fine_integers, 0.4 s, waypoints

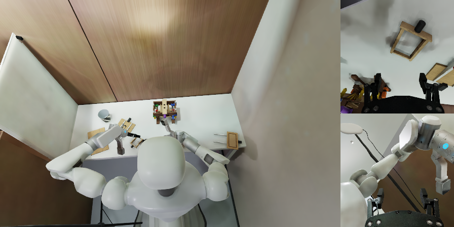R 310 108 244, -29 82 50, 53 57 -63, 68. L 429 221 101, 25 -32 -91, 34 91 -23, 69. Camera -136 -29 1298, 52 -2 -85, -7 -100 -3
31038,10764,24364,-9017,-5556,-3757,6782,42854,22055,10091,4425,27696,-4062,6903

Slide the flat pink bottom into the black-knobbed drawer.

27169,10885,19396,-10434,-10061,-3017,6884,39126,25030,5641,9290,24747,-2522,6958
